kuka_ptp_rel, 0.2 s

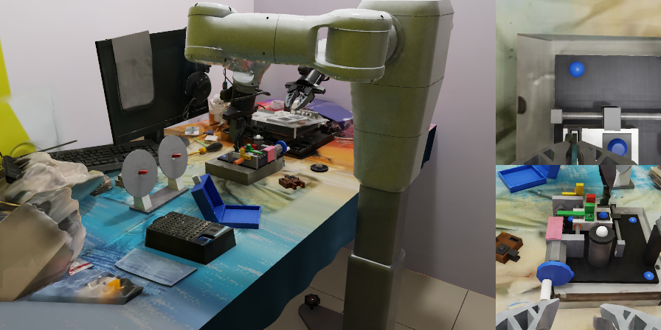R joints -143 25 108 -88 74 -25 60, 385 -236 169, 4 83 -56, 100 -6 -1, 26. L joints -5 -68 17 -96 -164 13 71, 433 8 114, 22 -1 -97, -2 -100 1, 2. Camera -335 999 522, 55 -75 -36, -81 -59 -1

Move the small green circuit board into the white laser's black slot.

R: GRIP(26.1)
L: PTP_REL {A1 0.38, A2 0.03, A3 -0.11, A4 0.01, A5 0.38, A6 -0.03, A7 0.04}
L: GRIP(0.0)
